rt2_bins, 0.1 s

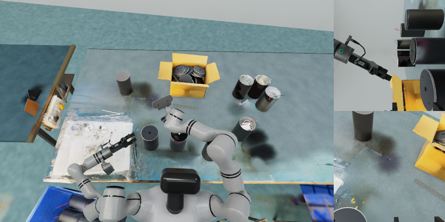R 454 26 274, 53 5 -85, 41 -89 20, 63. L 341 225 218, 58 -81 0, 0 0 -100, 64. Camera -82 45 1189, 53 0 -85, 2 -100 2

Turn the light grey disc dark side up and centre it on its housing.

1 128 128 128 128 128 128 1 128 128 128 128 128 128 0
